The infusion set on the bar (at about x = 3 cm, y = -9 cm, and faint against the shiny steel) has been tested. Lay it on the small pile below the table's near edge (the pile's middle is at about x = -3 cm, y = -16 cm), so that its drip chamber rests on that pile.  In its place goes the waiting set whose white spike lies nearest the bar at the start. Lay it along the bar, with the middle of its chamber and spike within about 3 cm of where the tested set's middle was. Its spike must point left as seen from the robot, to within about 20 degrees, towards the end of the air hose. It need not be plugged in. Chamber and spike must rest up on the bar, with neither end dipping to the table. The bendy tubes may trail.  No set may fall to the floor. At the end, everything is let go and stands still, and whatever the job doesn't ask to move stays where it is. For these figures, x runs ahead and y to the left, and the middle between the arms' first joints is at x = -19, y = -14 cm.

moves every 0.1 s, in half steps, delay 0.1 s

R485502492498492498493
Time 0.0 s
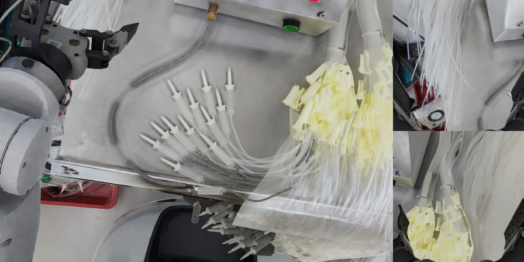C588 R584654282498559581600502501121e580650159 L467654296523562575596500470121e439645177

R469504482495484495493
R449506471493476493485
R436508465491468491488
R421510457488460488478
R412510450488456486484
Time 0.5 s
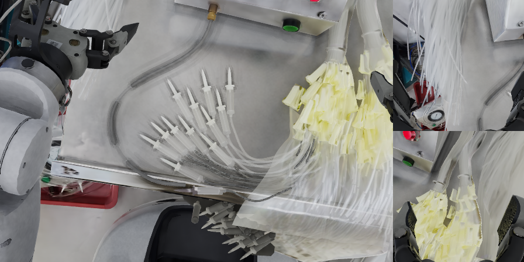C588 R571656275484565574597496525098e584649157 L467654296523562575596500470121e439645177

R406510447488454488475
R405512445486452488483
R405510445486452486475e554488527
R406506449488452486482e560486540
R408508447490452483474
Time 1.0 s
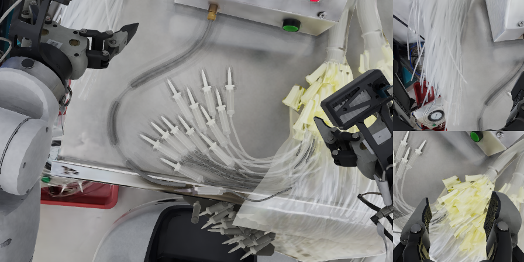C588 R546659260464576554577492563060e593646162 L467654296523562575596500470121e439645177

R406508447490452483483
R404508447488450486478e546476584
R402508449488450488486e573454615
R421518453489452481492
R421520453490452483500
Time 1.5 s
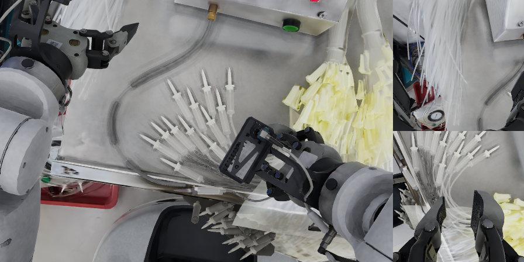C588 R523661247455585529545494589031e602641179 L467654296523562575596500470121e439645177

R425522456490458485500e501458605
R432524461492462487500e485462593
R447522471494470489500
R458518476495476493500
R471512482495484497500e492478540
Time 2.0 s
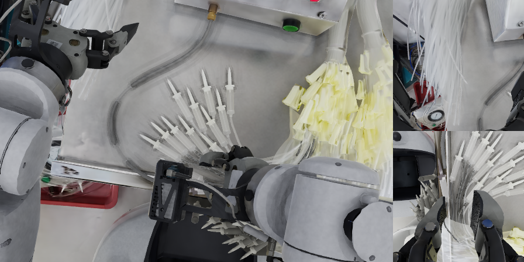C588 R506667236459591507513499599031e601633200 L467654296523562575596500470121e439645177

R482508490497490496500e503470538
R498506500501496496500
hold
hold
hold
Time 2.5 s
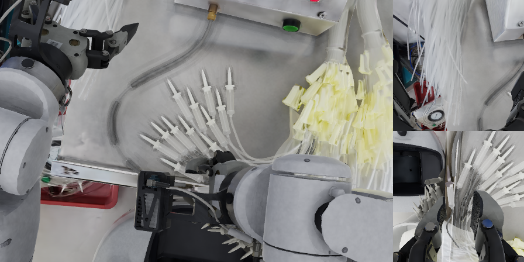C588 R503668234461592503507500600031e599630207 L467654296523562575596500470121e439645177

hold
R509524491501496490491
R516546484499492478491
R515554480496492474492e486480532
R510544484499494480500e489474536
R511536490501494482500
R505522493500496488500
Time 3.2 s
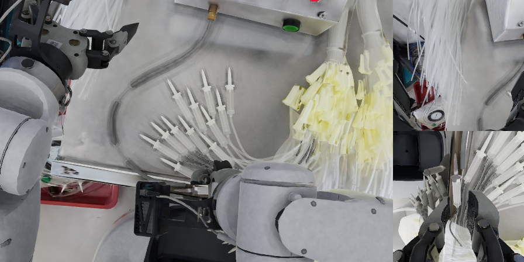C588 R507679230478598501502500600020e598627211 L467654296523562575596500470121e439645177

R499518496e501476522
R500520500e508470525
R507520503
R506518501
R504516499e505476518
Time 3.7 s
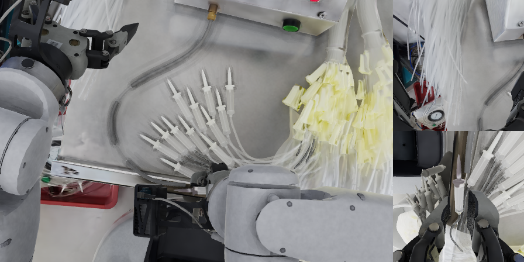C588 R506683230480598500501500600020e597623215 L467654296523562575596500470121e439645177

R504516499e505468523
R507516505
R504512501
R502506500500500498486e500484512
R500504500500500498486e500484512
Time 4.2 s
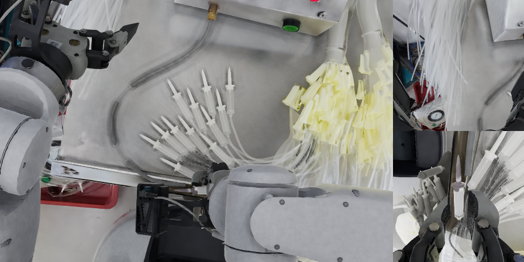C588 R507687229480598500501500600013e598620218 L467654296523562575596500470121e439645177

R503500504502498500493
hold
hold
hold
hold
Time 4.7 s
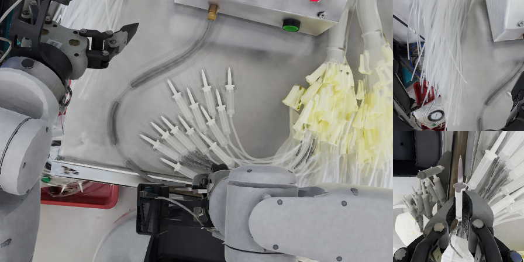C588 R507687230480598501501500600007e598618219 L467654296523562575596500470121e439645177

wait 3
R507480489500502500500
R513458480500504500500
R527464466500508500500e531468504
R540482454500514500500e542466498
R542496458500510498500
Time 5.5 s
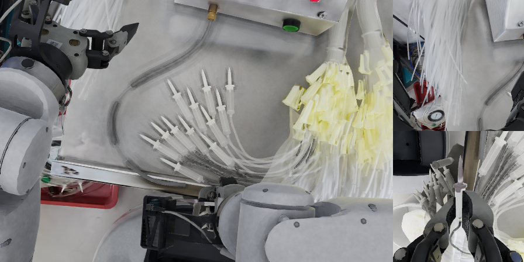C588 R511681224480598501506500600007e602615219 L467654296523562575596500470121e439645177

R538512456500510500500
R538526454500514500500
R532526455498510498500e527488488
R517540475e510490499
R509550495
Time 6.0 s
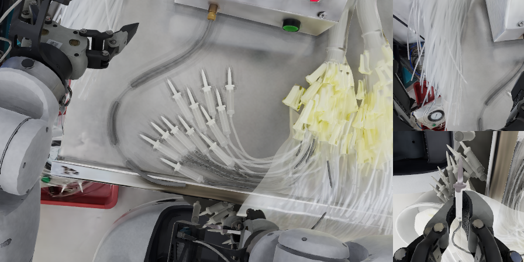C588 R519686214480598503515500599007e610613214 L467654296523562575596500470121e439645177

R507554495
R505540493
R503530495
R500526500
R500524500
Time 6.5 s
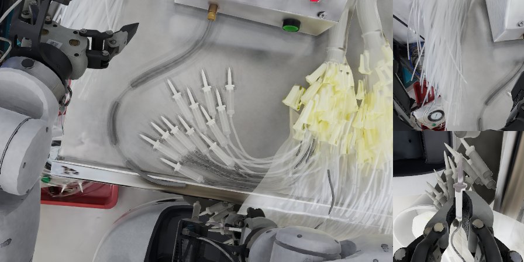C588 R520695213481598503515500599007e610615213 L467654296523562575596500470121e439645177

R500520498
R500518498
R498516498
R498516498
R498516498
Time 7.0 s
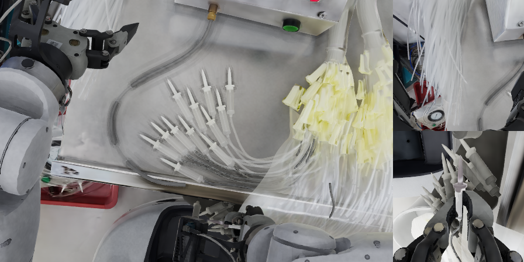C588 R520700213481598503515500599007e609617213 L467654296523562575596500470121e439645177

R500512498
R500506498
hold
hold
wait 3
R498498500500500500515
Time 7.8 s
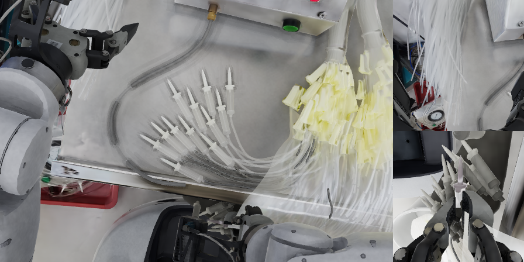C588 R520702213481598503515500599007e609617212 L467654296523562575596500470121e439645177

R500498500500500500515
R500480500500500500510
R500464502
R499438504
R501422506
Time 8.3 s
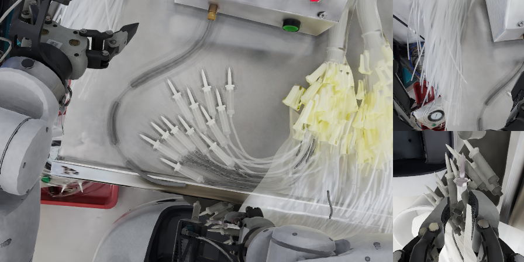C588 R520695212481598502515500599021e609615213 L467654296523562575596500470121e439645177

R485414522495510509500
R471414540490518514500
R455444569490520516500
R443472583490520516500
R439490583490520516495
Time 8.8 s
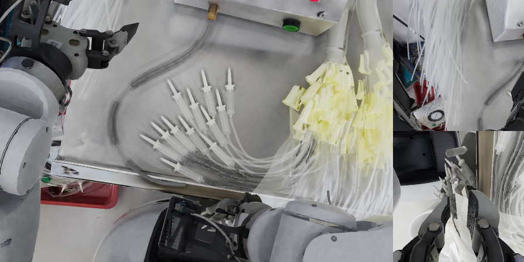C588 R512679223471596497527511596021e609612216 L467654296523562575596500470121e439645177

R437496580490520516495
R449498566490516512500e463506521
R457498553491512509500e468502519
R471496538497508507500
R481496525499506504500
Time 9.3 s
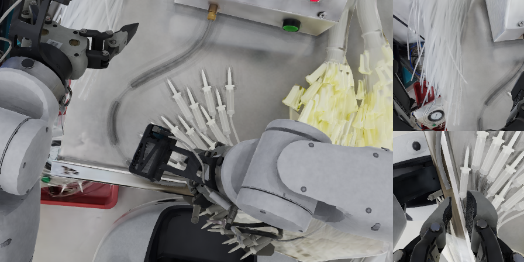C588 R500679238461592494537521590016e601614220 L467654296523562575596500470121e439645177

R491498509
R496498503
hold
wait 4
R499522496495500491500
R501538492489498481500
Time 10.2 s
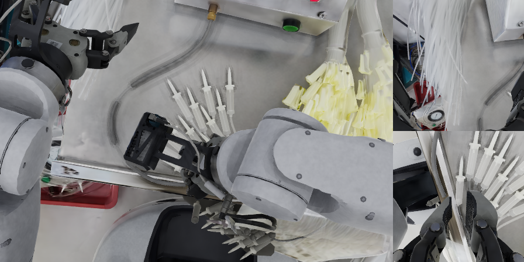C588 R499679239461592493538523590016e599614221 L467654296523562575596500470121e439645177

R501542490489498479500
R499522496495498491500
R497518496497500494500
R499522496
R499524494499498494500e487494508
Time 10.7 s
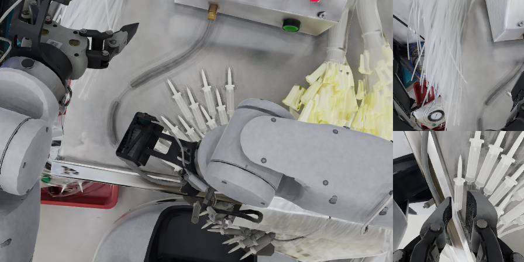C588 R498687238471595487540524588016e592615224 L467654296523562575596500470121e439645177

R500520498e487490510
R498516500499500496500
R500516500
R500516498497500496500
R500516498
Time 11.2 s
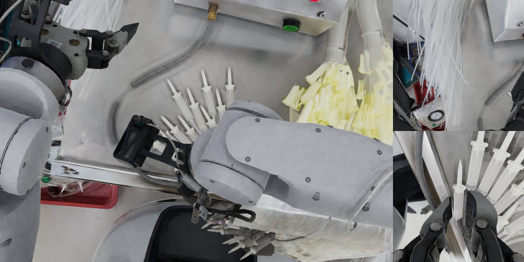C588 R498691237474595486540524588016e590615225 L467654296523562575596500470121e439645177

R500508498499500496489
R502504498500500498489
R504502499500500498495
R504504499
R504504499
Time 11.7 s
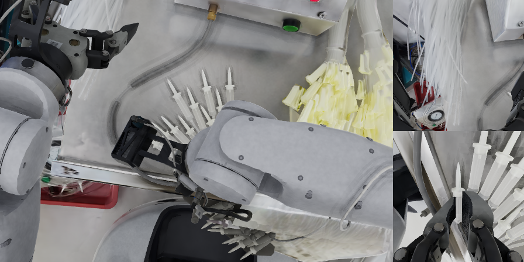C588 R498692237475596485540524588007e589614225 L467654296523562575596500470121e439645177

R504502499
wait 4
R507482503
R511462507
R511448508508488501500
R513446508514478498500
R519458491518472497500
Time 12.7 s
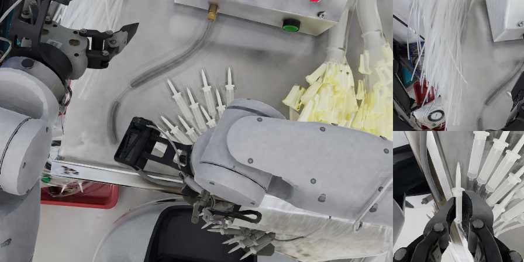C588 R500685237477597487536521591007e591611226 L467654296523562575596500470121e439645177

R523468479518472497500e520452515
R525488466514476496500e518458512
R521500475512482496500
R515508476508486497500
R506502485504492499500
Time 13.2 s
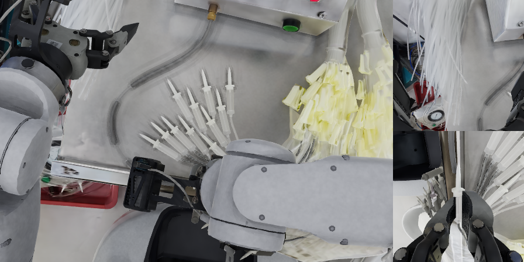C588 R506681231483599495516507598007e594603228 L467654296523562575596500470121e439645177

R501506492
R500512498e501488504
R501516496e499488504
R502512500
R500512498
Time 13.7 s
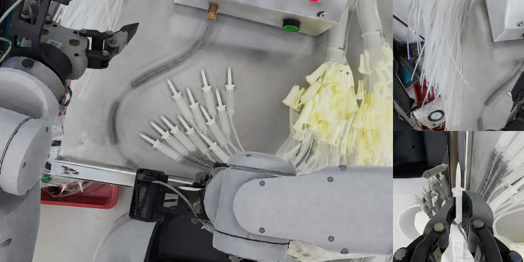C588 R507684229484599495514507599007e595602229 L467654296523562575596500470121e439645177

R498512498
R497510496
R496504499
R496502501
R496500501
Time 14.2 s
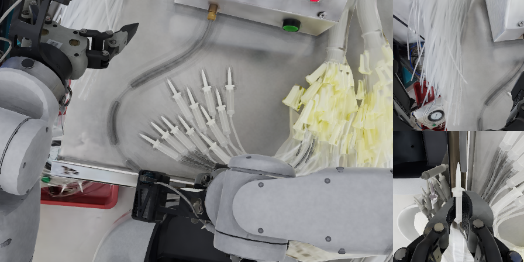C588 R508686229484599496514507599007e595603229 L467654296523562575596500470121e439645177

R496498501
R496498501
R496498501
R496498501
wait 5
R500498500500500500517
R500498500500500500517
R500478502500500500512
R502458502
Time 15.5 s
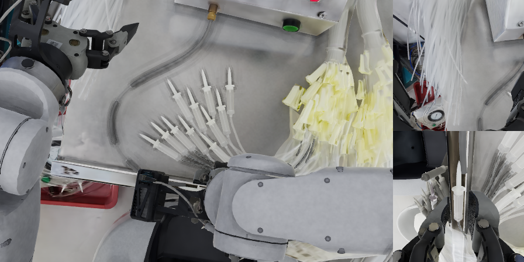C588 R507686229483598495514507599022e595602229 L467654296523562575596500470121e439645177

R501432508502500502521
R503416510502500500521
R504420512502500500529
R501432510502500502518
R503462506502500500510e503462508
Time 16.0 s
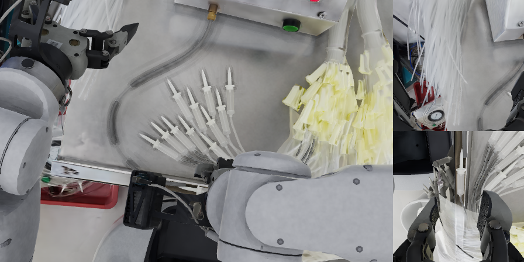C588 R507667230483598495514507599058e597595230 L467654296523562575596500470121e439645177

R503486504e499472506
R505500503
hold
hold
hold
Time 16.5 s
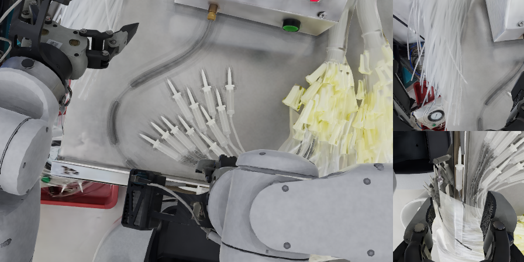C588 R507665230483598496514507599059e597591231 L467654296523562575596500470121e439645177

hold
hold
hold
hold
hold
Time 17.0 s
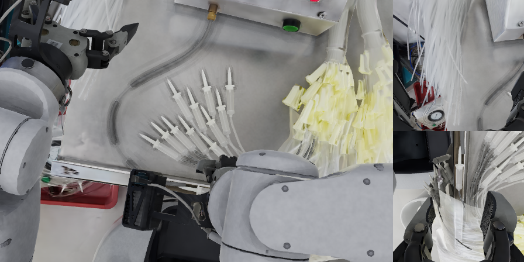C588 R508666230483598496514506599059e597591231 L467654296523562575596500470121e439645177

hold
hold
hold
hold
hold
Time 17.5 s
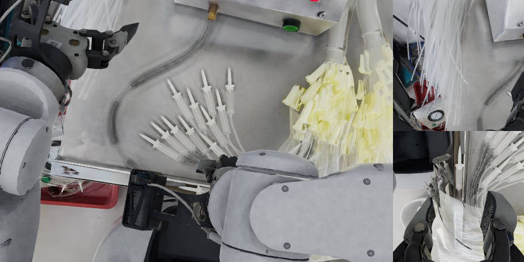C588 R508666230483598496514506599059e597591231 L467654296523562575596500470121e439645177

done
